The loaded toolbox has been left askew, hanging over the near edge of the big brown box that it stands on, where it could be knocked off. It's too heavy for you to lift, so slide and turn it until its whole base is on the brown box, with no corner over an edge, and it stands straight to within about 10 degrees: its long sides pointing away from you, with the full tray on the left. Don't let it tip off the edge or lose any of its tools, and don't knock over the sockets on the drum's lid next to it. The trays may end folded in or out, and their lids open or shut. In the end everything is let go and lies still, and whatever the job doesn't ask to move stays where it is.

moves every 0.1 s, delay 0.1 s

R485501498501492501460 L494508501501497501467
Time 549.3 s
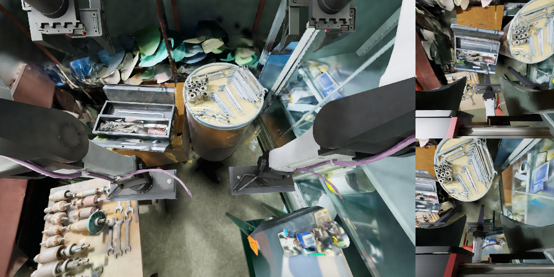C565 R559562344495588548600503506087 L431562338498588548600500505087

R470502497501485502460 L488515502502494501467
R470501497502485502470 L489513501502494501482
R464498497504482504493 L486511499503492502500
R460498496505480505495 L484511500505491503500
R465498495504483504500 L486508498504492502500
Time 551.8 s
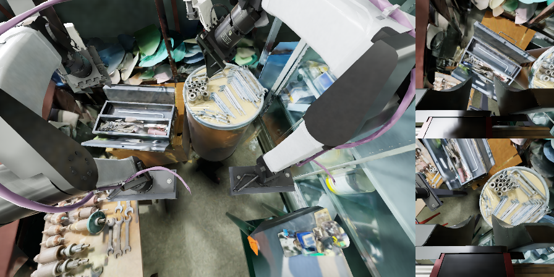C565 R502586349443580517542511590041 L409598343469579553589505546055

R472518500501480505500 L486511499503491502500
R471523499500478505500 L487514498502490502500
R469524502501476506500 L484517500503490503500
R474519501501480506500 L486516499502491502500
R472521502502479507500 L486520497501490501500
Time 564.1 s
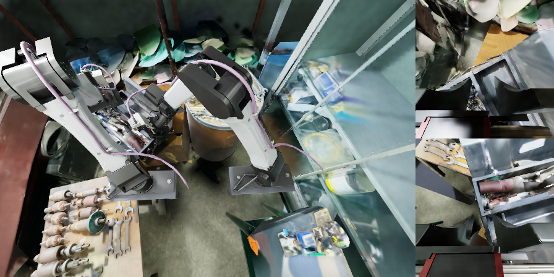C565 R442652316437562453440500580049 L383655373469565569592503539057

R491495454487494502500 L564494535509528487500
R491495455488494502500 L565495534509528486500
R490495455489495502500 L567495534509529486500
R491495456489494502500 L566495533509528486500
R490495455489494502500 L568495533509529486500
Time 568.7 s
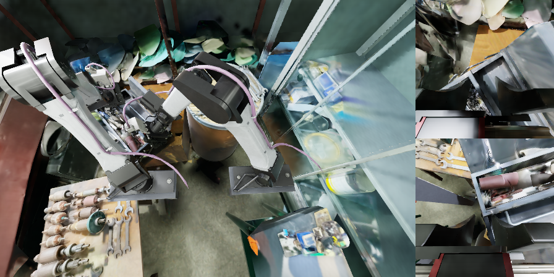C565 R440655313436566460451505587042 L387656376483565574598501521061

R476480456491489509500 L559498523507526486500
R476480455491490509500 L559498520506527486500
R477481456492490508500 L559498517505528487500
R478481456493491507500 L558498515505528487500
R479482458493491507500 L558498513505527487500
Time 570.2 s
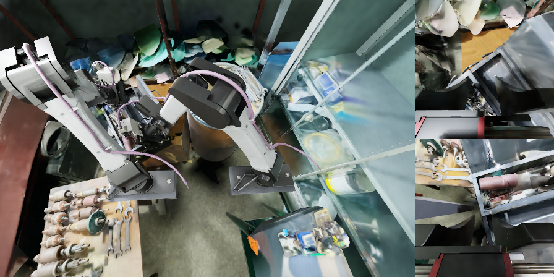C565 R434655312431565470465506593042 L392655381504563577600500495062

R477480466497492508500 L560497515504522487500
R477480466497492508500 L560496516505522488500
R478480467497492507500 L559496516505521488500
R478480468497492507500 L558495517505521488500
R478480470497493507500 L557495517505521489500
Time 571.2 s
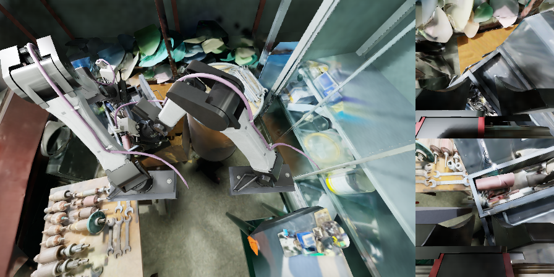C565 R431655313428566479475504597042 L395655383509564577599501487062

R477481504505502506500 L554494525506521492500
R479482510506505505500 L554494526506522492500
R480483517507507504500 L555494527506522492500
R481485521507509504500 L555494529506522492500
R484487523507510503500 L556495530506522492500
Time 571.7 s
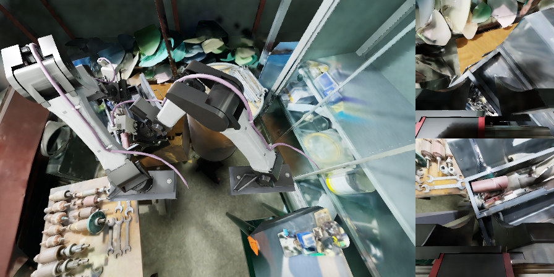C565 R428654316426565486481499598042 L395655385511565576599502484061

R484488524506510502500 L558495530506523492500
R484488524506510502500 L559495529506523492500
R488492514504506501500 L549497521504519493500
R491495506502503500500 L542499514503515493500
R493497501501501500500 L536499510502512493500
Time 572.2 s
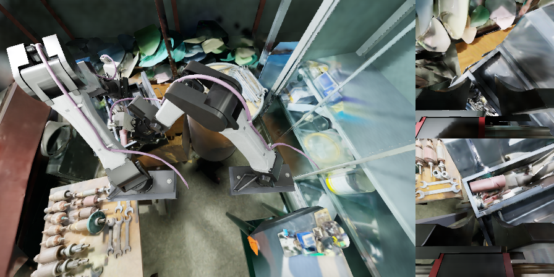C565 R426653319425565492488499599042 L395656389513565575598504479061

R494497501 L536500510502512493500
R495498500501501500500 L532501508501511494500
R496499498501500499500 L529501506501509494500
R497500496500500499500 L526502505501508494500
R497501495 L524502503500507495500
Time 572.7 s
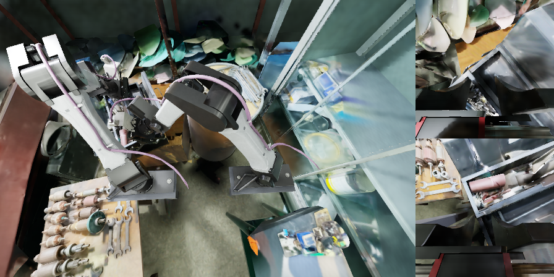C565 R427654319425566492489499599042 L395656389513565574598504479061

R497500494499499499500 L521503502500506495500
R498501492 L519504501500506496500
R498501491499498499500 L516504500499505496500
R497501491 L515504499499504496500
R497501491 L515504500499504496500
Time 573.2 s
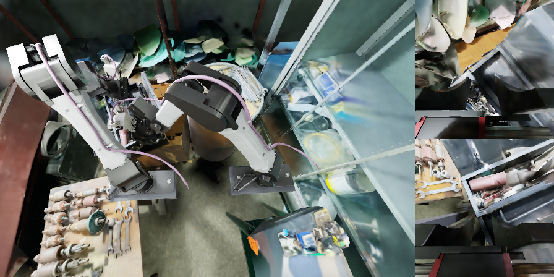C565 R427654319426567492489500599042 L395656389513565574598504479061

R497500491 L516504500499504496500
R497499491 L516504500499504496500
R497499491 L516504500499504496500
R497499493 L515504500499504496500
R498498496 L515504499499504496500
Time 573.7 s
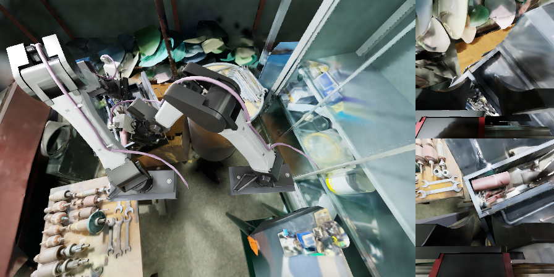C565 R427655317426567491488501599042 L395656389513565574598504479061

R499498500 L515504500499504496500
R498498500 L514504500499504496500
R498498500 L514504500499504496500
R498498500 L513504500500503496500
R498498500 L513504500500503496500
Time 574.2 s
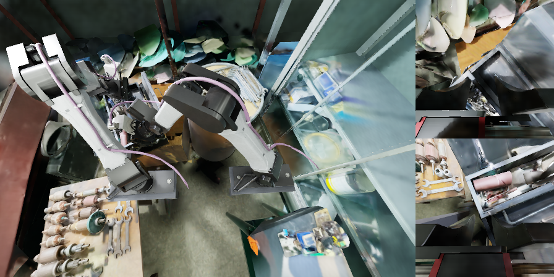C565 R427655316427567490488501599042 L395656389514566574597504478061

R498498500 L514504500500503496500
R498498500 L513504500500503496500
R498498501 L513504499500503496500
R498498500 L513504500500503496500
R498498500 L513504500500503496500
R498498500 L513504500500503496500
R495493506500495502500 L519501508502504494500
R491489511501490504500 L524499517504504491500
R486484510502490507500 L537496521505508489500
R481481506504491510500 L550494525507513487500
R483483504504494508500 L553494526507515488500
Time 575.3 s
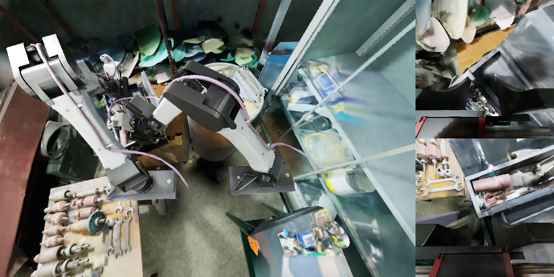C565 R426654318427567486483502599042 L395656390514566574598502479061

R483485503503496507500 L556494525507517489500
R483485505503499507500 L557494526506518489500
R483486506502501507500 L559495526506520489500
R483487508502502506500 L560495526506521489500
R484489509502503506500 L562495524506522489500
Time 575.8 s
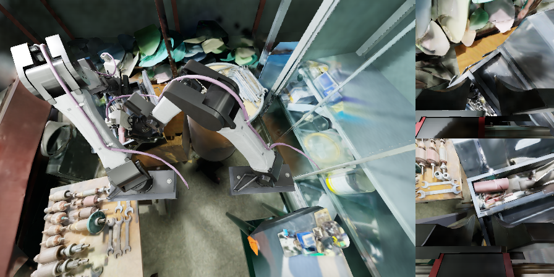C565 R423652320425565488484499599042 L396656393516565574598501478061

R485490510502503506500 L561495522506521490500
R485490509501503506500 L554496518504519491500
R484490508501502506500 L545496512503516491500
R483490507501502507500 L538497510502514492500
R482489508502502507500 L534498509502513493500
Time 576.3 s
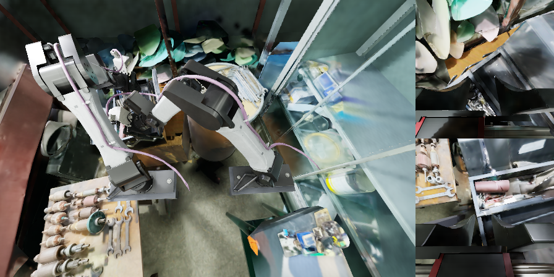C565 R422652325424565495491498600042 L405656400528562573594499465062

R481488509502503507500 L534498510502513494500
R480488511503503507500 L535499511503514494500
R480487513504503508500 L536499512503513495500
R480487514505503508500 L537499512503513495500
R480487514505503508500 L537500512503513495500
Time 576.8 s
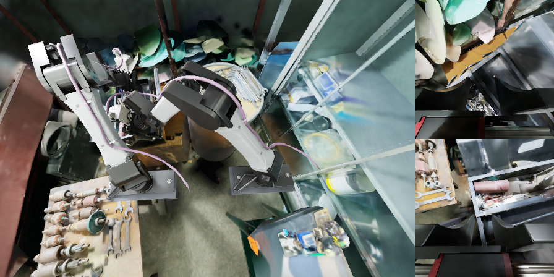C565 R421652326423563497496500600042 L408656402534562571591497459061

R480487514505503507500 L536500511502513495500
R480487514505503507500 L536500510502513494500
R480486513505502507500 L535500510502512495500
R480486513506502507500 L535500509502512495500
R480486513506502508500 L534501509502511495500
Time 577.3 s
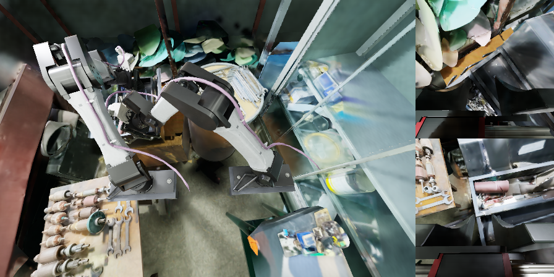C565 R419652328421562500501500600042 L410656404538562569589496454061

R481486513506502508500 L534501509502511495500
R481486514506502507500 L534501508502511495500
R482485514506503507500 L534501508502511495500
R482485515506503507500 L534502508502511495500
R483486516506503506500 L534502508502511495500
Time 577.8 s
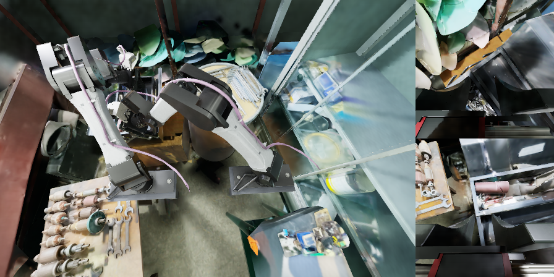C565 R417652329420560502503500600042 L411656406541561568587496451061

R483485517506504506500 L534502508502511496500
R483485518507504506500 L534502508501511496500
R484486519507505506500 L534502508501511496500
R485485521507505506500 L534503508501510496500
R485485522507506506500 L533503508502510496500
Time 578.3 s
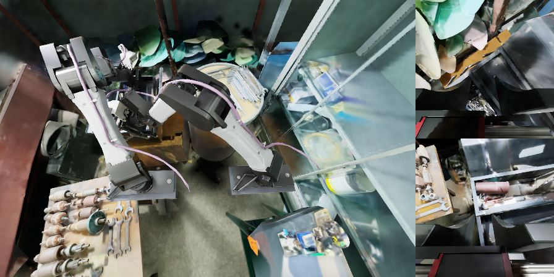C565 R415652331419559504506500600042 L412656408544561566585496447061

R485485522507506506500 L533503508502511496500
R485485524508506507500 L533503508501511496500
R486485525508506507500 L533504509501511497500
R486486526508507506500 L533504509502510497500
R487485527507507506500 L532504509502510497500
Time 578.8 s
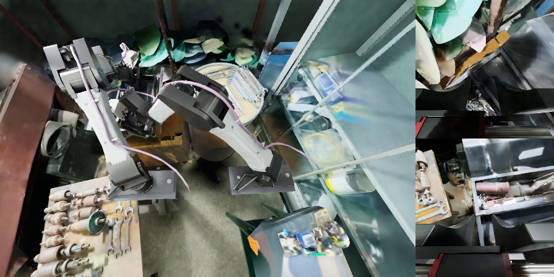C565 R412652333418557508509500600042 L414656410547561564582496443061

R487486528507508505500 L532505508501510497500
R488486529508509505500 L531505508501511497500
R488486530508509504500 L531505509501511497500
R489486531508510504500 L531505508502510497500
R492491522506507503500 L517505505501506500500
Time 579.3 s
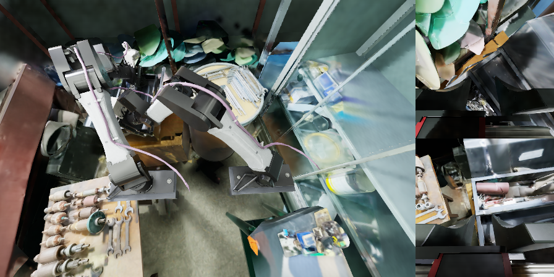C565 R410652335418556511513500599042 L416656412550561561579495439061

R495496514504504501500 L505505502500502502500
R497499509503503500500 L496504501500499503500
R497499509503503501500 L496504501
R498502506502502501500 L490504499499498504500
R498504503502501500500 L485504498499497505500
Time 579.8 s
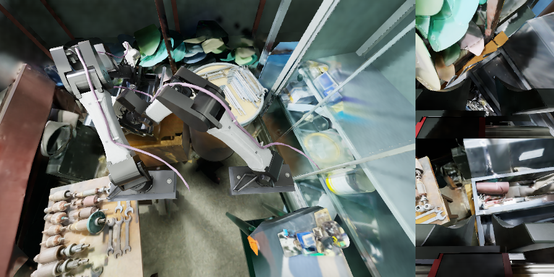C565 R410652335418556511514501599042 L416656412551561561579496439061

R499506501501501499500 L481504498499496505500
R500507501 L478504498498495506500
R500508499501500499500 L475503497498494506500
R500509498 L472503497498493506500
R500508498500500499500 L470503496498492507500
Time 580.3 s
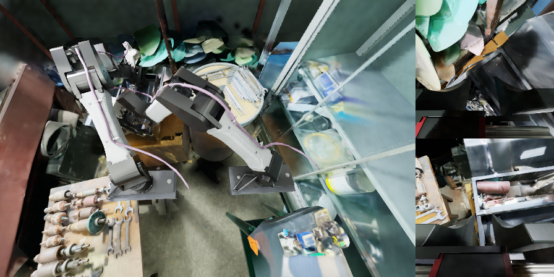C565 R410653334418557511514501599042 L416656412551561561579496438061

R501506498 L467504496498491507500
R501505498500499499500 L465503495498491507500
R501505498 L466503495498491507500
R501505498 L466503496498491507500
R501505499 L466504495498491507500
R501505499 L466503495498491507500
R501505499 L466503495498491507500
R501505498 L466503495498491507500
R501504499 L470504496498492507500
R500502500 L473503497498493507500
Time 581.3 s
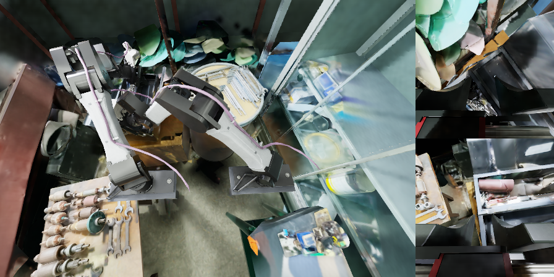C565 R410654333419558510513501599042 L415656412550561561579496439061

L476503497498493507500
R500500502 L478503497498494506500
R500500502 L479503497498494506500
R500499502 L479503497498494506500
R500499502 L480503497498494506500
R500499502 L480503497498494506500
R500499502 L480503497498494506500
R500499502 L480503497498494506500
L480503497498494506500
L480503497498494506500
L480503497498494506500
L480503497498494506500
L480503497498494506500
R505494501 L488495495499497503500
R509488501 L496486494500500500500
R515482498500502500500 L493473488499497501500
R520476496 L491460483498495502500
R518466497501503502500 L492453482498494503500
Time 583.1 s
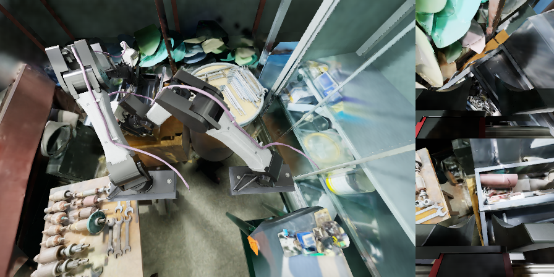C565 R414657331421561509513502599042 L411653409547563562581496442061

R516459497501503504500 L498449484499494503500
R518461495501504504500 L505447485500495502500
R520466493501504503500 L509444487501496501500
R522472490500505502500 L511442487501496501500
R522474488500504502500 L512442486501496500500
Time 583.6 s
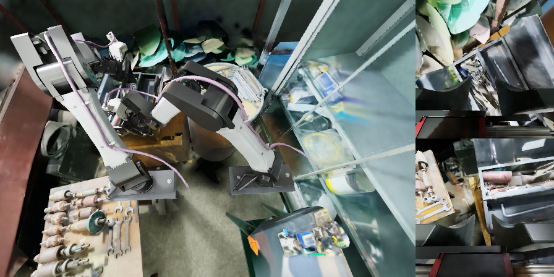C565 R420648330420559512515501599042 L406640400537569563587498451061

R521475486500504502500 L513445485501496500500
R521475484500504502500 L513446484501496500500
R521476483500504503500 L514447483501496500500
R521478484500504503500 L514450484501496500500
R516482489499503502500 L514460490
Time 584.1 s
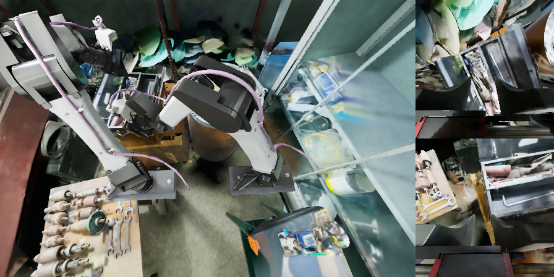C565 R428642324421559515519500598042 L404622391527573563592499461061

R514485490499503502500 L515466492502499499500
R514486491499503502500 L516472491501500499500
R515487490499502502500 L517472491501500498500
R512486491500502502500 L516471494
R510486492500502502500 L516472496503501499500
